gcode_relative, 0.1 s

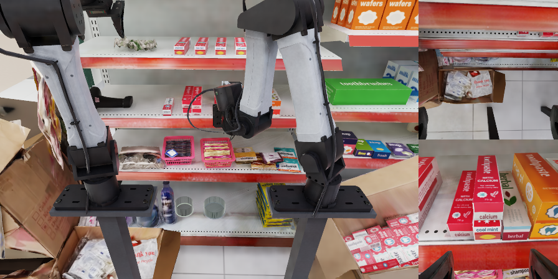R 354 -58 50, 96 -2 -27, -1 -100 1, 62. L 275 277 305, 44 -2 -90, 2 -100 3, 98. Camera -411 -5 414, 85 2 -52, 2 -100 -1

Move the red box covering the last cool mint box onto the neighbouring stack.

T1 G91 G1 X12.6 Y2.8 Z0.0 A0.0 B0.5 C0.7 S62.5
